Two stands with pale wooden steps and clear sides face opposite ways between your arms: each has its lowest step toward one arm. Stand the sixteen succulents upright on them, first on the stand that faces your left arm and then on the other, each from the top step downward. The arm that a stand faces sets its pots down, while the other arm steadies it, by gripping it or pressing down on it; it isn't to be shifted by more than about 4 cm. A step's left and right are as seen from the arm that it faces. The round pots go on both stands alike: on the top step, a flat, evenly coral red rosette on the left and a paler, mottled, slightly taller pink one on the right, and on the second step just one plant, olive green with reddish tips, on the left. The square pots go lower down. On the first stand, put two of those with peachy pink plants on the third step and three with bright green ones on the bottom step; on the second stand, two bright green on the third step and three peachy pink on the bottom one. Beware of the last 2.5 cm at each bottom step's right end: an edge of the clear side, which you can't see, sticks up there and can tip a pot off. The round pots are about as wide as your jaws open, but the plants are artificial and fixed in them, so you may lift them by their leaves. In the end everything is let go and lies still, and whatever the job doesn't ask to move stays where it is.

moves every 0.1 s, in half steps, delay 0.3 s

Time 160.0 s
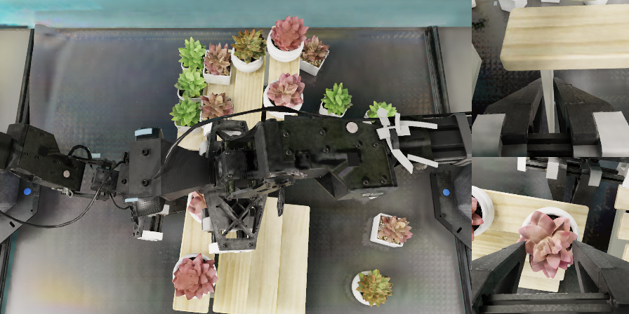C572 R497638276469595497492501600041 L496671282592538492491501400007

R494514497
R497518497
R500516497
R500512497
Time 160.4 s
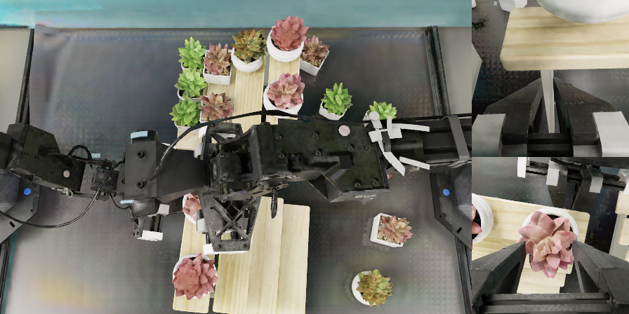C572 R495639276468595497492501600041 L496671282592538492491501400007

R503508497
R503508497
R503508497
R501506499
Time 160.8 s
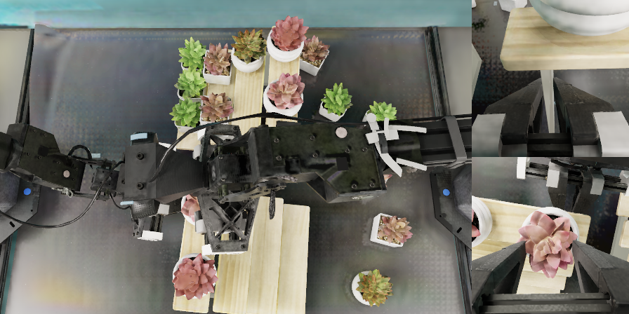C572 R495640276468595497492501600041 L496671282592538492491501400007

R502502496
hold
hold
hold
hold
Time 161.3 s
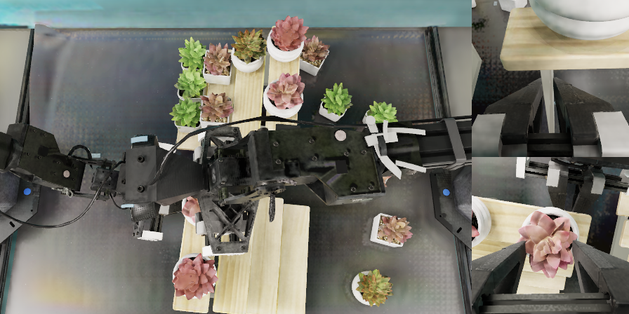C572 R495641275468595498492500600041 L496671282592538492491501400007

hold
R499504501
R497510503500498500490
R497510503500498500514
R499506501500498500511
R501506504501498499509
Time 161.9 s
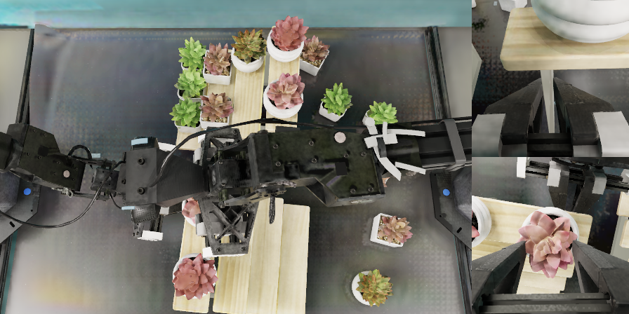C572 R495642275468595498492500600041 L496671282592538492491501400007

R501502504
hold
hold
R506470503
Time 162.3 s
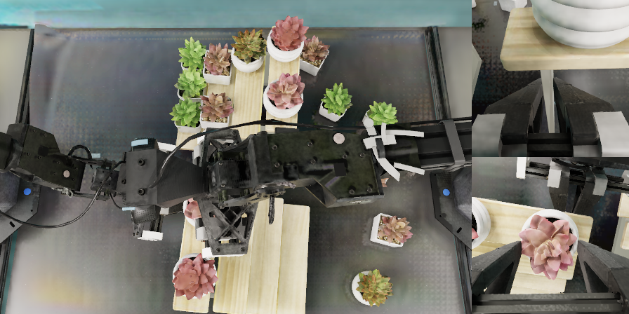C572 R495642275467595498492500600050 L496671282592538492491501400007

R511438503
R533444494
R553468486
R567492478498500504511
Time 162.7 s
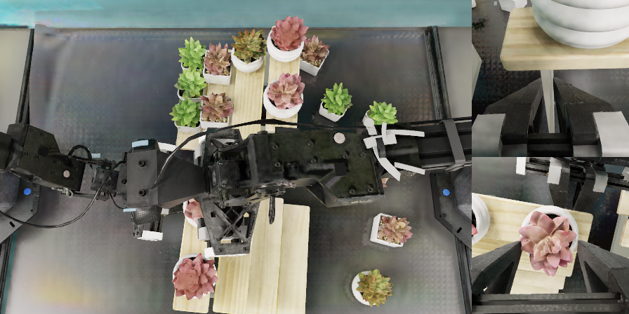C572 R497640275470595498491499600050 L496671282592538492491501400007

R575508471497498503511
R576518470499498501506
R576522473
R573524473
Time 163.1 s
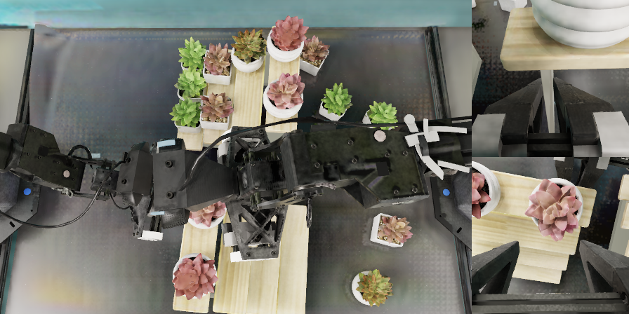C572 R507638273469595497490499600060 L496671282592538492491501400007

R573526476
R573530476
R573530476500498503500
R572534474
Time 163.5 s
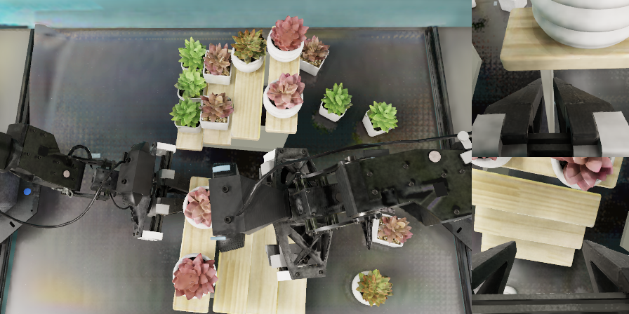C572 R520643268469595497490500599060 L496671282592538492491501400007

R570534475
R572536474
R570536475500498500500
R570538475
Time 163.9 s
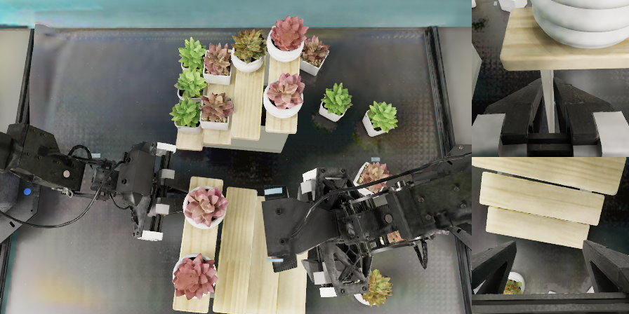C572 R533648264468595496489500599060 L496671282592538492491501400007

R570538475
R570540478
R569540477501498499500
R569542477
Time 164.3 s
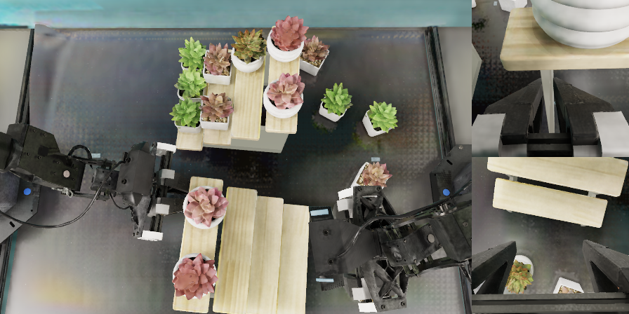C572 R545654259467594496488500599060 L496671282592538492491501400007

R567542478501496499500
R569544477
R566544477
R560542479
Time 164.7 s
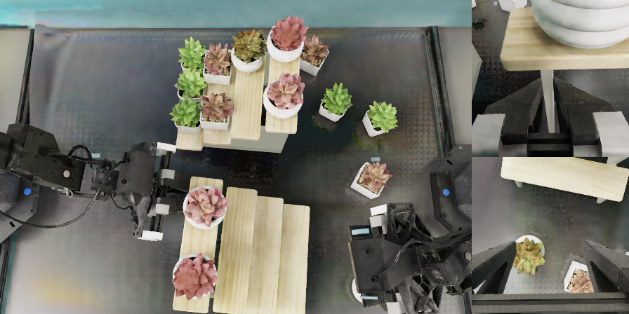C572 R558660255467594495487501599060 L496671282592538492491501400007

R543532484
R533530491
R529530492
R527530494
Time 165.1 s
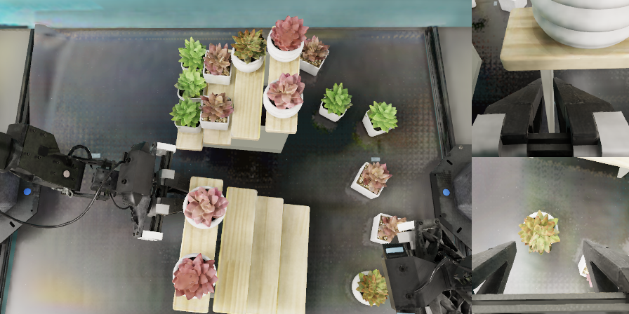C572 R568666251467594494486501599060 L496671282592538492491501400007

R521526494
R519524496
R514520498
R506522500
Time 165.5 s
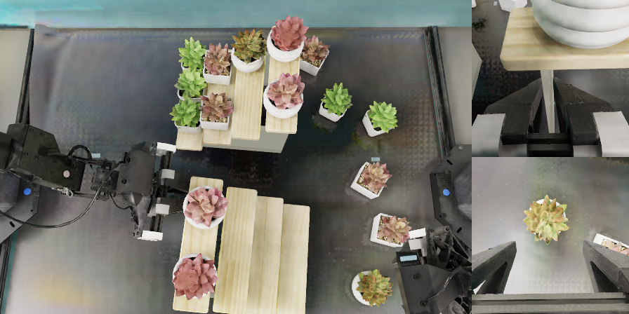C572 R572669249466594494486501599060 L496671282592538492491501400007

R499524501
R497526503
R496526504506500497500
R497520506506502497500
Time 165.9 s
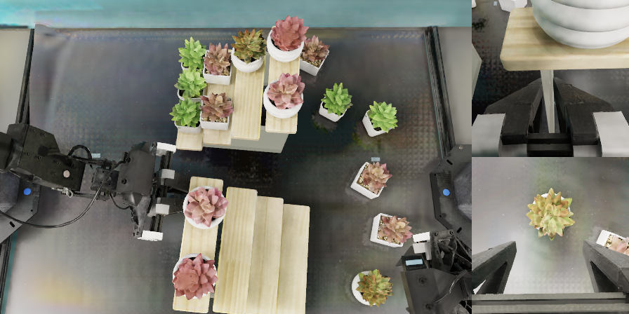C572 R574671248466594494485501599060 L496671282592538492491501400007

R500518506506502497500
R501514507504502496500
R501514507504502496500
R500512506
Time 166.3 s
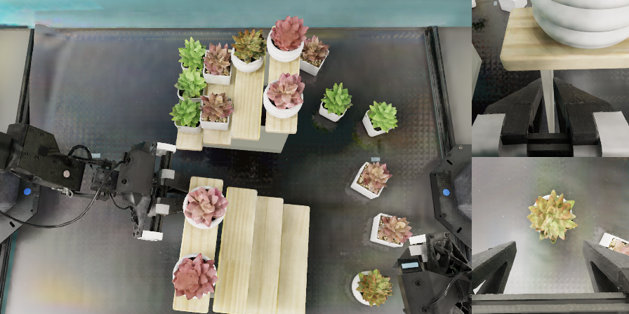C572 R573672248466594494485501599060 L496671282592538492491501400007

R498512507
R500510506
R501506504
hold
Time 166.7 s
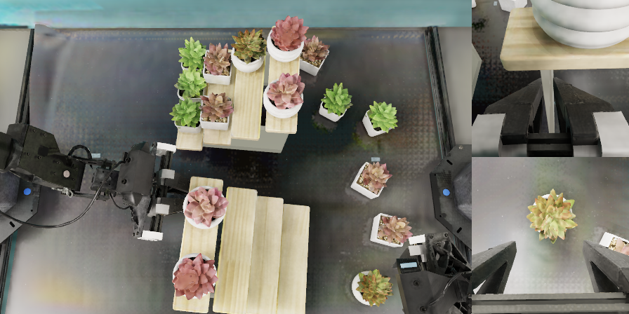C572 R573673248467594495486501599060 L496671282592538492491501400007

hold
hold
hold
hold
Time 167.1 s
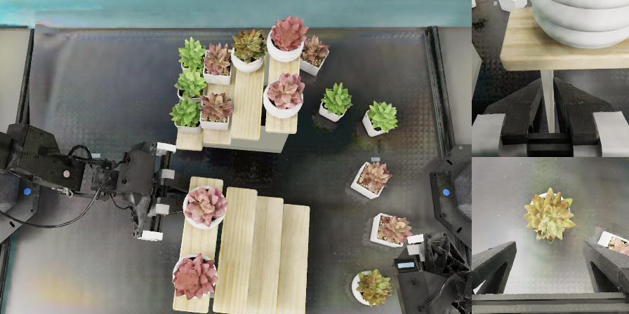C572 R573674249468594496486500599060 L496671282592538492491501400007

hold
R489528497
R477556496
R476558495
R480548497
R484544498
R487534498
R490524498
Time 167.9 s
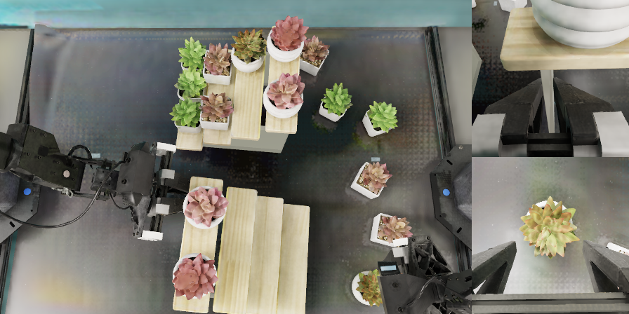C572 R570683248468595496486499599060 L496671282592538492491501400007

R496512498499500501460
R497506500500500500460
R500502500500500500460
R500500500500502500460
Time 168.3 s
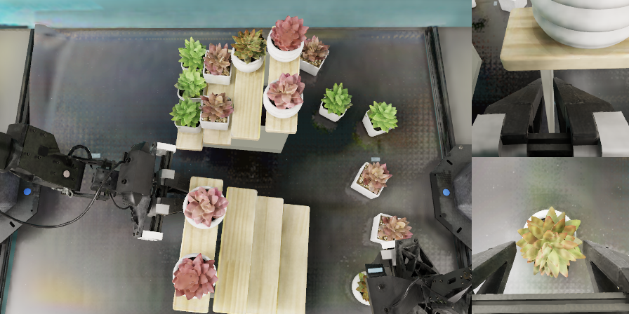C572 R568688248467594496485499599047 L496671282592538492491501400007

R500500500500500500460
R500500500500500500460
R500486500
R499472499
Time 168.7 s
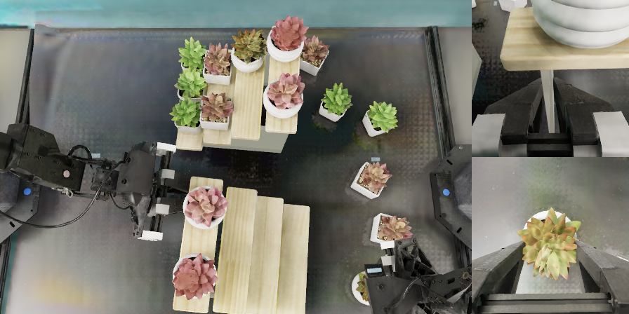C572 R568688248467594496485499599042 L496671282592538492491501400007

R499436499
R492400491
R492420488493500504490
R493456490494502503490
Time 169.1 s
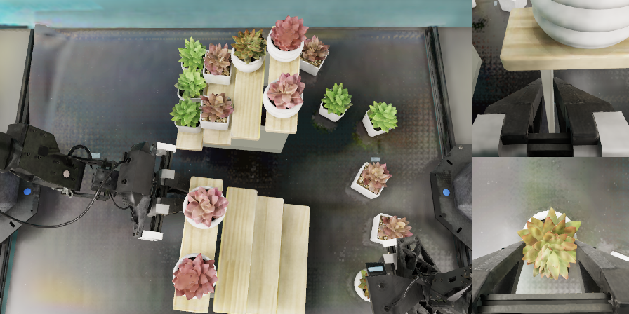C572 R569685249469595498485497599042 L496671282592538492491501400007

R492478491
R490482490
R490484490496500504490
R490484490496500504490
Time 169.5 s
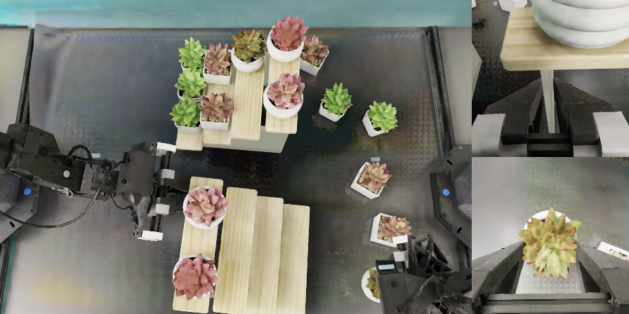C572 R570677249469595498486498599042 L496671282592538492491501400007

R493488493
R496492496
R499496499
R497496497
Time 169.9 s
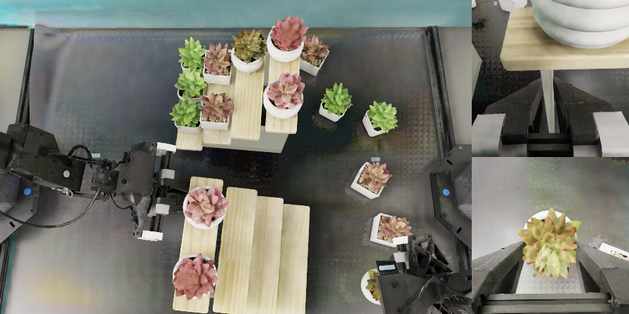C572 R569676248468595497486499599042 L496671282592538492491501400007

hold
hold
hold
hold
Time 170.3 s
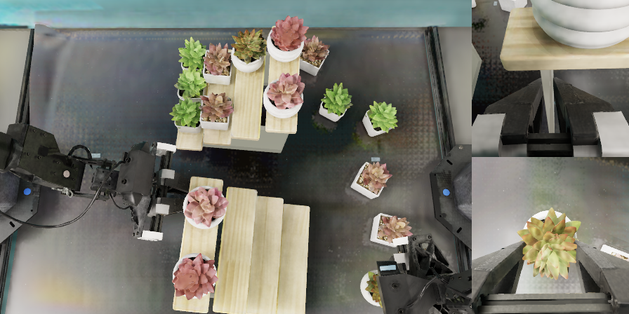C572 R568675248468595496486499599042 L496671282592538492491501400007

R463480502
R425458502
R396444507
R391440506
R405446501
R419454502
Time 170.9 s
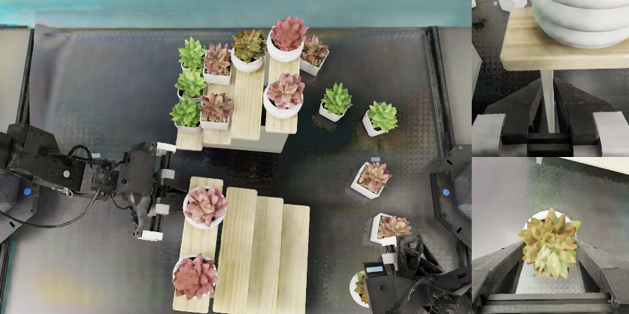C572 R558669248467594496485499599042 L496671282592538492491501400007

R428460499
R426462500
R425460499500502500490
R426462500
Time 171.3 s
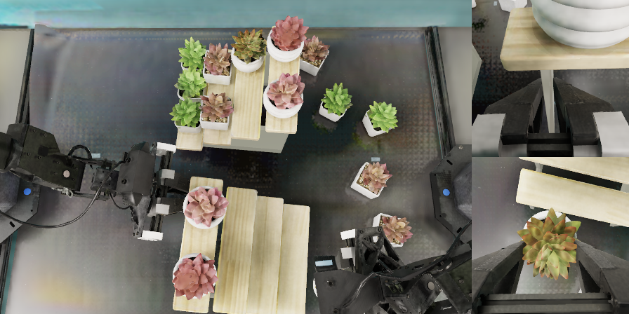C572 R542660248468595496486499599042 L496671282592538492491501400007

R425464499
R424466500
R422464502
R450476503
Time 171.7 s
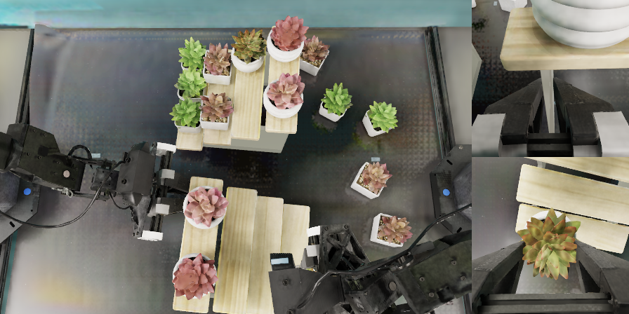C572 R529654249468595497486499599042 L496671282592538492491501400007

R453482500
R453488500
R450488500
R460488502
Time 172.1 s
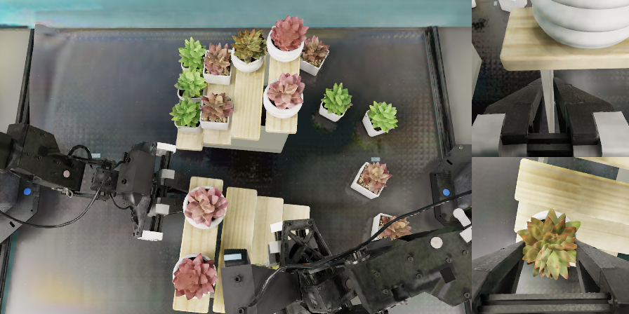C572 R518650249468595497487499599042 L496671282592538492491501400007

R470494500
R477504499
R480506499
R484502498
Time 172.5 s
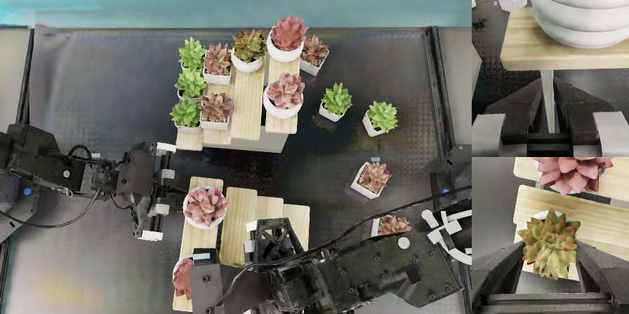C572 R511649249469595497487499599042 L496671282592538492491501400007

R489504500
R490504498
R492506500
R493506501
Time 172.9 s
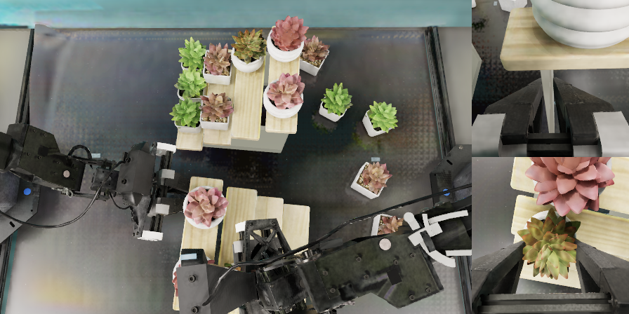C572 R509652249469595497487498599042 L496671282592538492491501400007

hold
hold
hold
R501496501
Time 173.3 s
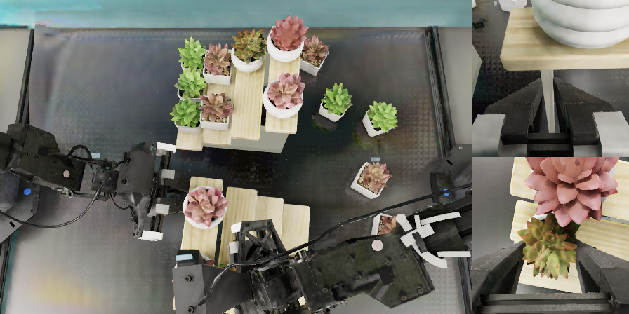C572 R507653249468595497487499599042 L496671282592538492491501400007

R501496501
hold
R503498500
R503498500
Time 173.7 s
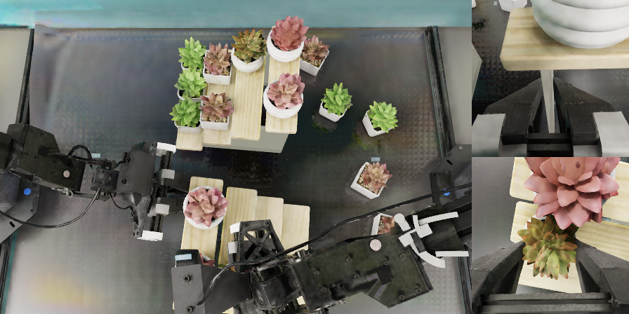C572 R507653249468595497487499599042 L496671282592538492491501400007

R503498500
R503496500
R501496499
hold
hold
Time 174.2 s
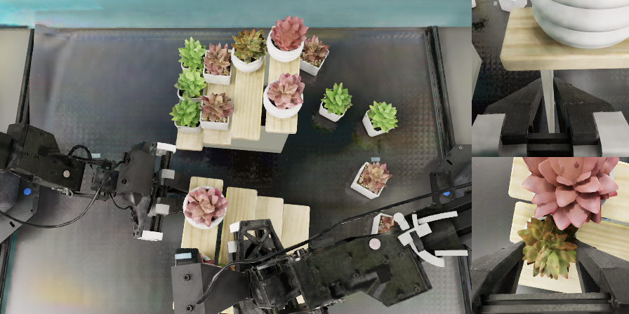C572 R507654249468595497487499599042 L496671282592538492491501400007

R501496499
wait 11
R499506501
R499512501500502500490
R499508499500502500514
R499504499500502500510
R499504499499502499508
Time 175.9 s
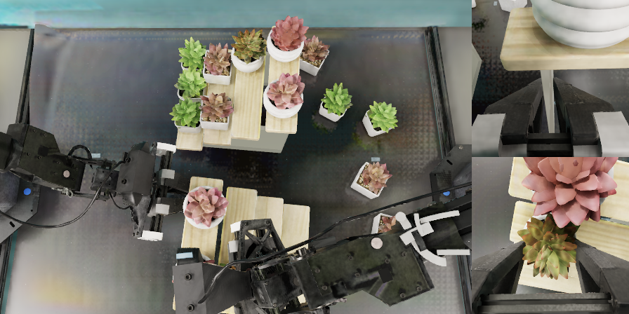C572 R507654249468595496487499599042 L496671282592538492491501400007

R500506500
R501506499
R500504500
R504472499
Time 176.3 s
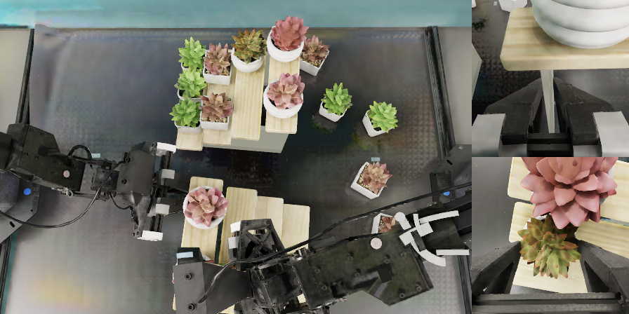C572 R507654249468595496487499599051 L496671282592538492491501400007

R511440500
R515432508
R516438518
R527466538500504503510
R535482558500506503510
R541496574501508501506
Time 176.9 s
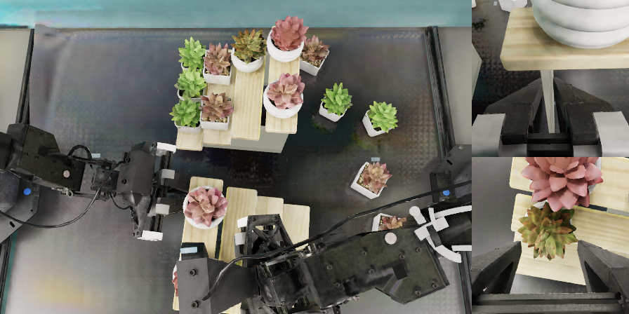C572 R510646250469595497488500599051 L496671282592538492491501400007

R543508578500508500500
R544514574500508500500
R544520574501510499500
R532516552501506499500
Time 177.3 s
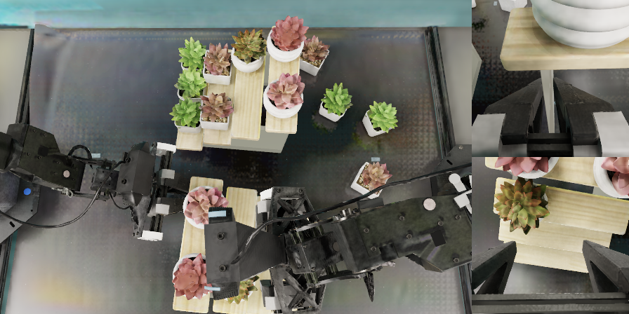C572 R517644261467594498493500600060 L496671282592538492491501400007

R532520552500506497500
R538524558500506497500
R542526568500508497500
R531522553501506499500
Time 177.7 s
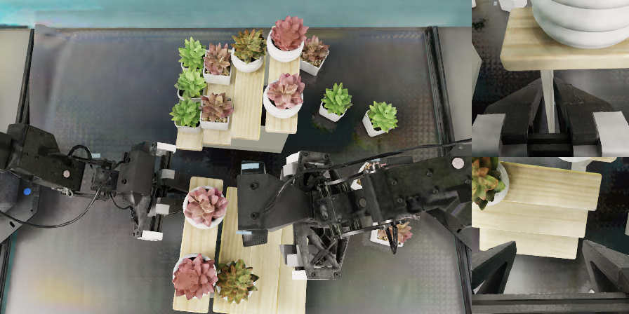C572 R524645271467594499498500600060 L496671282592538492491501400007

R529524552501508499500
R536528556500508497500
R542532568500510497500
R532526555500508497500
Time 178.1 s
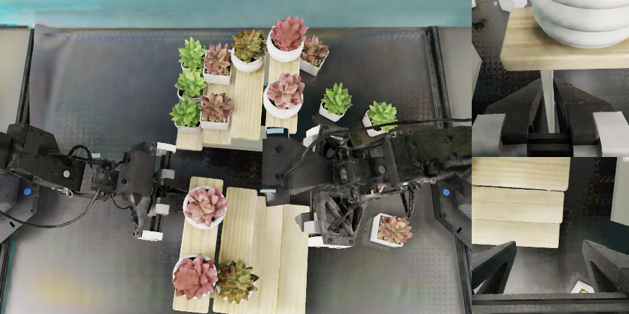C572 R530648281466594501503500600060 L496671282592538492491501400007

R532530552502508496500
R536532556500508494500
R540536566500510494500
R529530552500508497500
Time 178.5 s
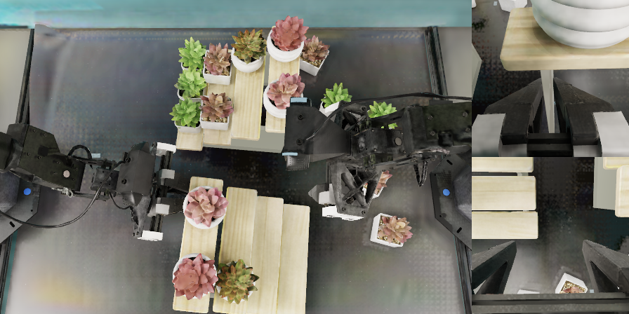C572 R536651291466594503508500600060 L496671282592538492491501400007

R531532551499508496500
R536534554499506496500
R543536567499510496500
R534532553499508496500
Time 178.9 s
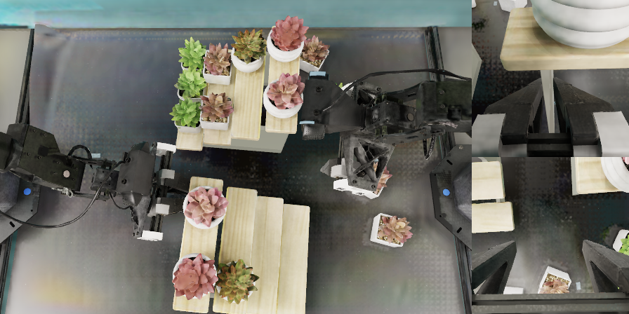C572 R542654300466594505513500599060 L496671282592538492491501400007

R534532551499508496500
R535536555499508496500
R542540565499510496500
R531534551499508496500
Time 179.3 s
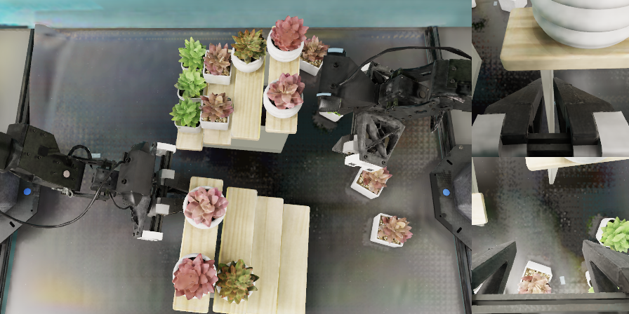C572 R549658310466594507518499598060 L496671282592538492491501400007

R532534546497506494500
R535538552496506496500
R540540561496508496500
R532536549496508496500
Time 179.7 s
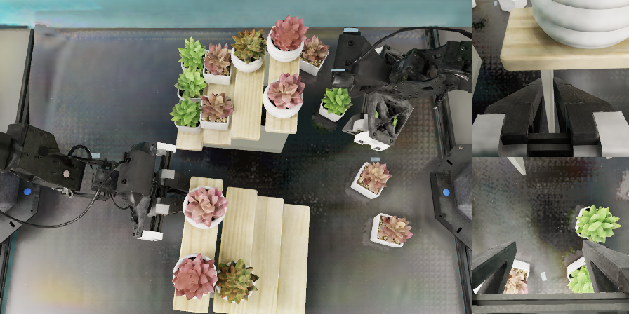C572 R554662320467594509522499598060 L496671282592538492491501400007

R524536535496504496500
R520538528495500494500
R519538526495502494500
R518536525495502494500
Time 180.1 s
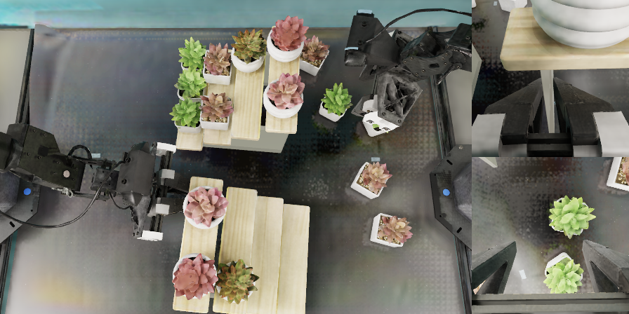C572 R560665329466594510525499597060 L496671282592538492491501400007

R514532517496500496500
R512530513496500496500
R508526506495500494500
R504528502495500494500
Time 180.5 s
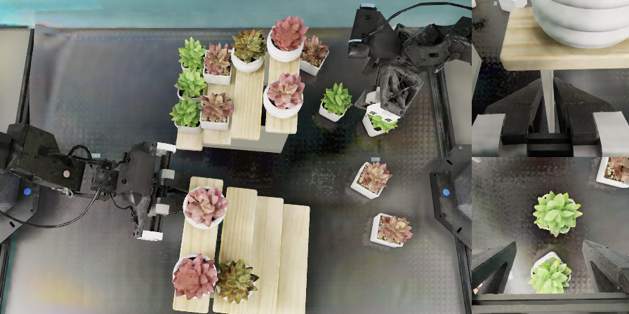C572 R562668334467594510526499597060 L496671282592538492491501400007

R500532500496500496500
R499534499496500496500
R500534497493500496500
R502528496493500496500
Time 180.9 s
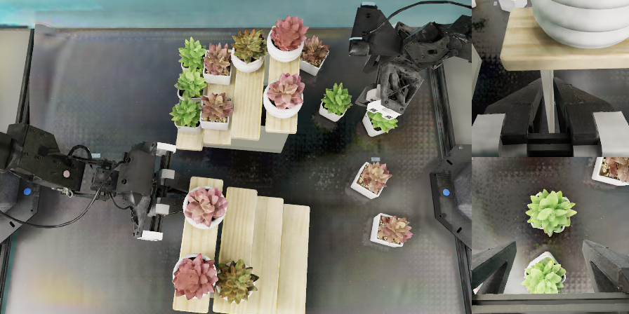C572 R562669335467594511526498596060 L496671282592538492491501400007

R503524494495500494500
R504522496496500496500
R504520496496498496500
R504518496496500496500
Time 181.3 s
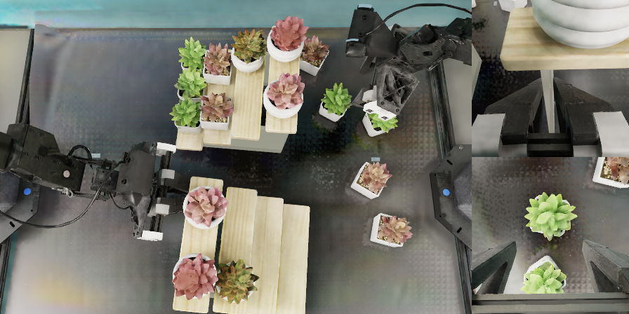C572 R562671336467594510526499596060 L496671282592538492491501400007

R506520495495500494500
R503514497496500496500
R503510497
hold
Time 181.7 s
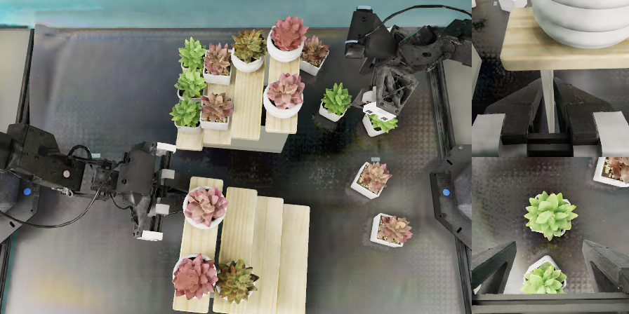C572 R562672335468594510526499597060 L496671282592538492491501400007

hold
hold
hold
R489528505
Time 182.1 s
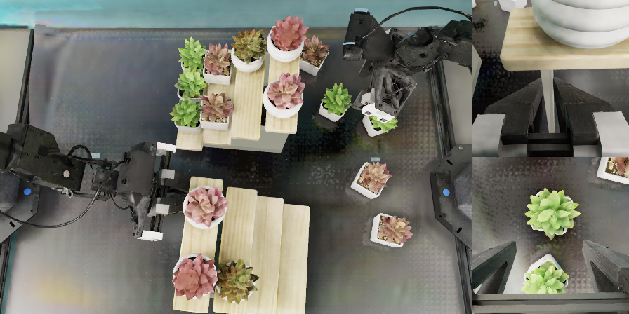C572 R562673335469595508526500597060 L496671282592538492491501400007

R477554511
R474558510
R477548508
R479544504
R482534498
R487524498
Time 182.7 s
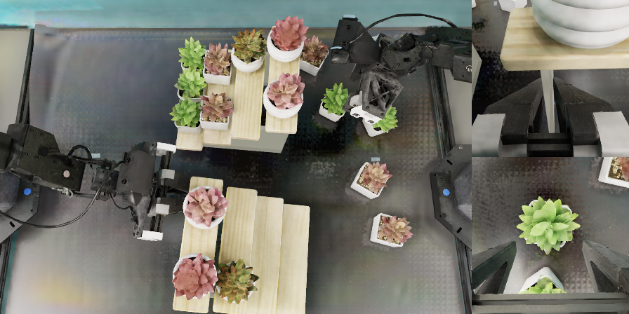C572 R559682338469595508528501596060 L496671282592538492491501400007

R492512497501498501460
R493504496500498500460
R495500494500496500460
R496500496501496501460
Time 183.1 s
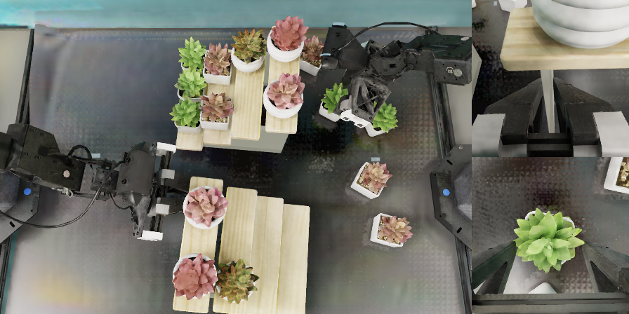C572 R557687338469595508528501596047 L496671282592538492491501400007

R494500497501496501460
R496500496500498500460
R499488496
R499472496
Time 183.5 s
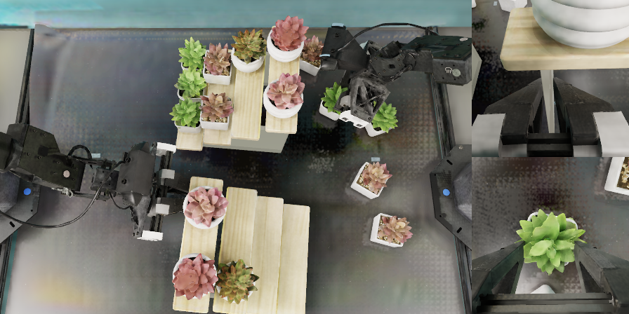C572 R557687338468595508527501596043 L496671282592538492491501400007

R496434498
R491398505
R488414511505500506490
R488450508505500506490
